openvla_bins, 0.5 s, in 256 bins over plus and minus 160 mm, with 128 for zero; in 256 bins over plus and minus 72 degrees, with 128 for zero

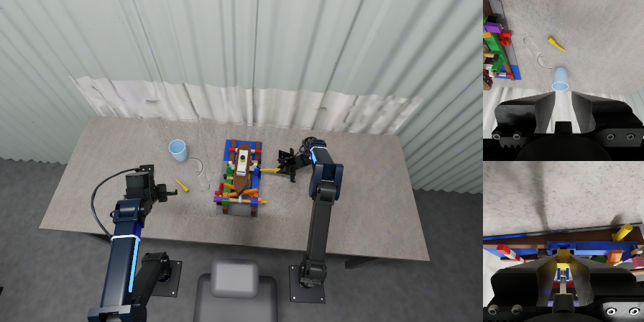R 172 44 1199, -71 35 62, -9 82 -56, 15. L -301 103 924, -5 -12 99, -100 7 -4, 23. Camera 1173, 0 -47 -88

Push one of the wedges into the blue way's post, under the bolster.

122 127 128 128 128 128 0 128 128 128 128 128 128 73
